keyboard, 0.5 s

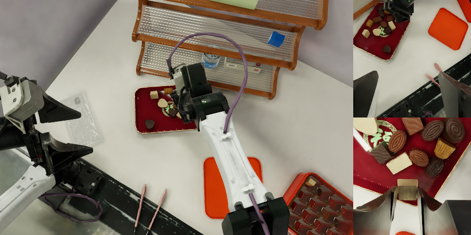R 40 698 214, -20 91 37, 88 0 48, 27. L -193 442 96, 84 44 33, 46 -24 -86, 86. Camera 761, 0 96 27, 100 0 0

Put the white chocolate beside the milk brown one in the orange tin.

R> d31 r37 s20 i1 e3 x7
